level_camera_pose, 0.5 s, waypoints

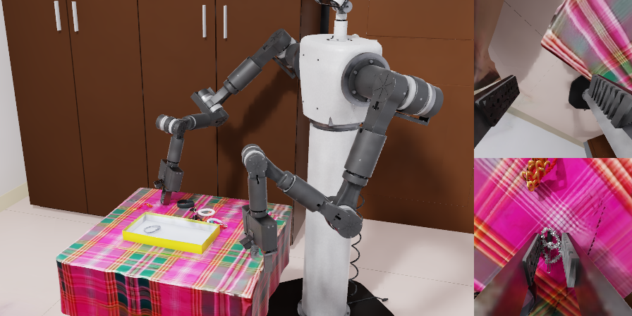R -270 862 1897, -22 97 -10, -42 0 91, 23. L 67 788 1336, 6 100 -1, -38 3 93, 80. Camera 878, 0 34 94, 100 0 0
R432716724478597490458500591023 L517697584506600499462503593080

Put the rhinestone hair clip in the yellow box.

R433712724478597490458500591018
